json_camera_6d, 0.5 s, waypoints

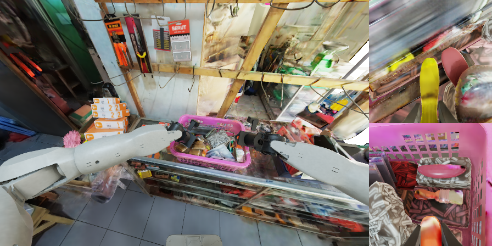R 283 75 622, -14 0 99, 97 21 13, 17. L 35 100 675, 37 32 87, 74 46 -48, 17. Base. Head 0 46. Camera 679, -1 -70 -71
{"right": {"position": [0.283, 0.075, 0.622], "rotation": [0.206, -0.978, 0.024, 0.969, 0.207, 0.133], "gripper": 0.017}, "left": {"position": [0.035, 0.100, 0.675], "rotation": [0.558, -0.827, 0.064, 0.744, 0.464, -0.480], "gripper": 0.017}, "base": [0.000, 0.000, 0.000], "head": [0.000, 0.796]}

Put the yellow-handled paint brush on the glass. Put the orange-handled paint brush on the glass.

{"right": {"position": [0.213, 0.057, 0.596], "rotation": [0.140, -0.990, 0.012, 0.962, 0.139, 0.234], "gripper": 0.000}, "left": {"position": [0.010, 0.060, 0.639], "rotation": [0.548, -0.836, -0.010, 0.725, 0.481, -0.493], "gripper": 0.000}, "base": [0.000, 0.000, -0.001], "head": [0.000, 0.795]}
